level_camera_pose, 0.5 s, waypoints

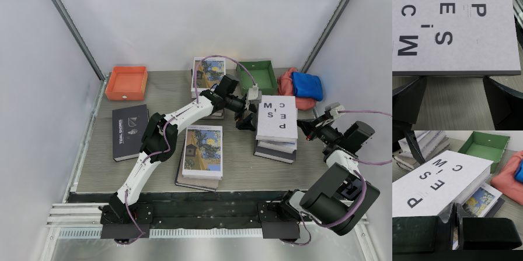R 400 675 428, -49 13 86, 87 7 49, 0. L 235 710 467, 92 34 -21, -21 -4 -98, 93. Camera 853, -1 87 50, 100 2 0
R600669357451513586587507549000 L559678367592534479479496402093

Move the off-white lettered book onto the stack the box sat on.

R601682357446515583584516552000 L569681364592527473472501404093
